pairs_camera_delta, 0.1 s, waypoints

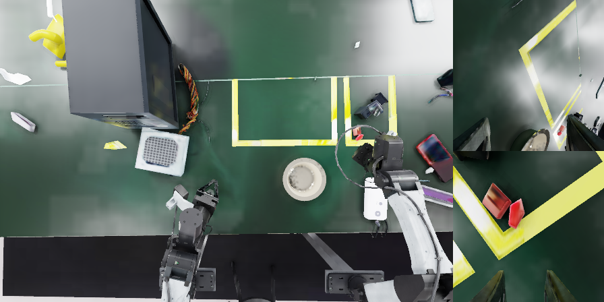R 479 0 875, 21 -33 92, 83 56 1, 30. L -47 118 790, 30 -66 69, 25 -64 -72, 55. Camera 962, -2 -2 -100

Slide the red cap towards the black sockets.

R: position x=+5 y=+42 z=-51 rotation rx=+8.2 ry=-4.7 rz=-5.5 grip=+16 | L: position x=+0 y=+0 z=+1 rotation rx=+0.1 ry=-0.4 rz=+0.0 grip=+1
